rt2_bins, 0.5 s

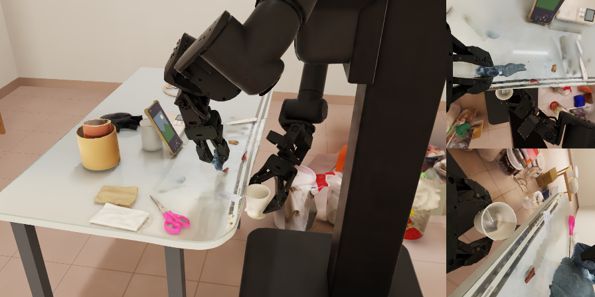R 105 96 -99, 47 59 -66, 79 -62 0, 63. L 210 128 70, -20 -33 -92, -98 9 18, 17. Camera 52 1114 678, 12 -86 -49, -99 -14 0

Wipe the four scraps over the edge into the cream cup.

0 128 109 128 128 128 128 113 147 111 109 128 129 116 255
